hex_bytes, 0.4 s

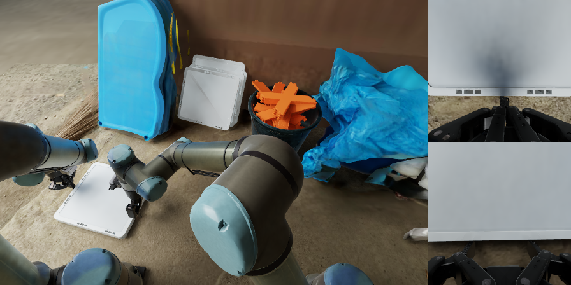R -273 841 427, 0 100 0, 25 0 97, 88. L -587 828 507, 0 100 0, -25 0 -97, 0. Camera 853, 0 74 67, 100 0 0

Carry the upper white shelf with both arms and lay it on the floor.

8308007FC8008008000008387FB7FE800800800FFF
